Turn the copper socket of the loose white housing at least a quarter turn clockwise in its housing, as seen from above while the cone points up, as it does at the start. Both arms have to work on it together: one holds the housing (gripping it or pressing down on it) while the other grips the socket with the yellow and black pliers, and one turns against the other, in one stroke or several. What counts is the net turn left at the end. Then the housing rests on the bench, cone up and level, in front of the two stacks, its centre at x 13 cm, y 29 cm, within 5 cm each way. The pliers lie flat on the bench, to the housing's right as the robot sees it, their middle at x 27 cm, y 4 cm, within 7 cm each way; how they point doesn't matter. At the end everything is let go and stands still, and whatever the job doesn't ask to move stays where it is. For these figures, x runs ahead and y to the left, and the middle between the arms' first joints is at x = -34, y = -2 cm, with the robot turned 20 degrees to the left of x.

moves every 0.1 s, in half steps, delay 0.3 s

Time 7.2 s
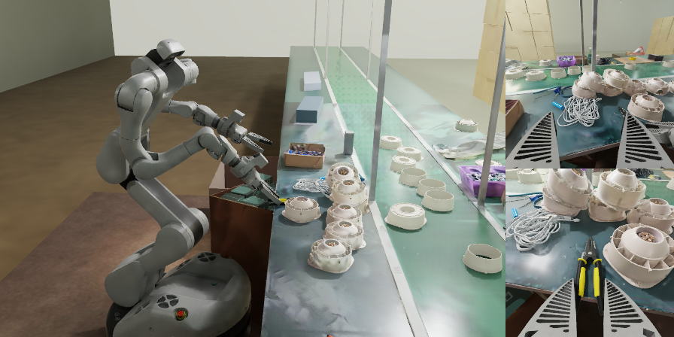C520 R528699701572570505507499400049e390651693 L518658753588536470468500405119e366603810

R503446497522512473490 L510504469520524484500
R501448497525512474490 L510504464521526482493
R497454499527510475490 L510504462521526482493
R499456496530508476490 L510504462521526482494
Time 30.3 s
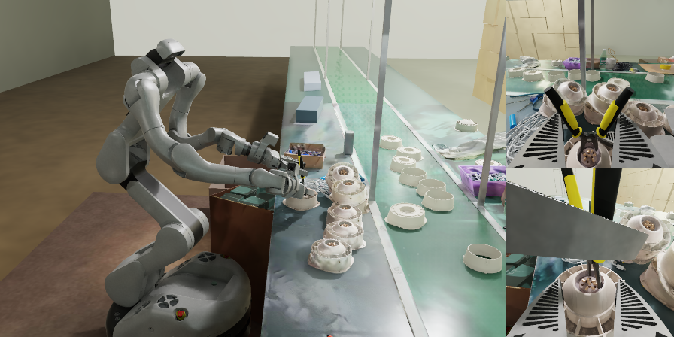C520 R553691703537546581591499459094e438637639 L557666701594534501501499400094e424654765

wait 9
L503494497500500500468
L505488496500500500468
L503492497500502500484
L500498500501500502492
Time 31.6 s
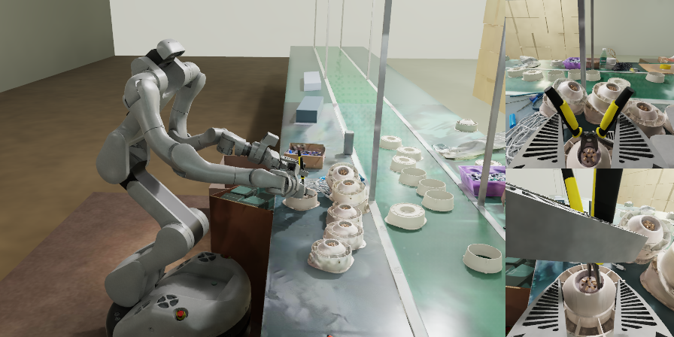C520 R553691703537546581591499459094e438637639 L557666701594533501501499400086e424654765

L500498500500500500493
L500498500500500500493
hold
hold
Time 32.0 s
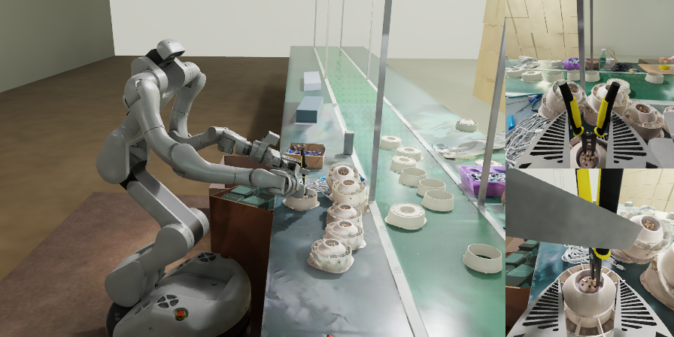C520 R553691703537546581591499459094e438637639 L557665701594534500501499400070e425654765

hold
L499500498500506500490
L499502498500512500490
L499502498500518500490
L499502496500518500490
L497502497500520500504
L497502497500520500500
